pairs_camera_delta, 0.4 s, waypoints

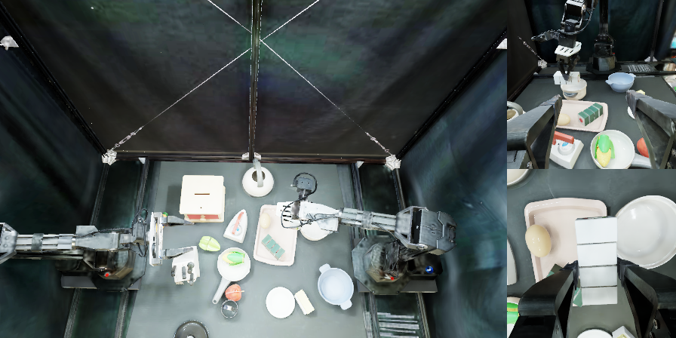R 147 163 1157, 1 19 98, 99 16 -4, 36. L -187 198 988, 100 -6 5, 7 90 -43, 68. Camera 1257, 2 -43 -90

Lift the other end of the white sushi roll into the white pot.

R: position x=+66 y=+7 z=+3 rotation rx=-0.3 ry=+0.7 rz=-0.3 grip=-15 | L: position x=+0 y=+0 z=+0 rotation rx=-0.1 ry=+0.1 rz=+0.0
